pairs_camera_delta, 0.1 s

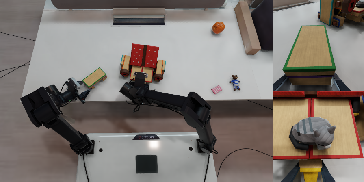R 21 -36 951, 10 -39 91, 99 14 -5, 31. L -291 -31 955, 69 -49 53, 69 68 -26, 63. Camera 907, 1 -36 -93

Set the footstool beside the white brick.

R: position x=+0 y=+7 z=-14 rotation rx=-0.9 ry=-0.2 rz=+0.1 grip=-31 | L: position x=+31 y=+14 z=-11 rotation rx=+1.5 ry=+5.2 rz=+7.7 grip=-40
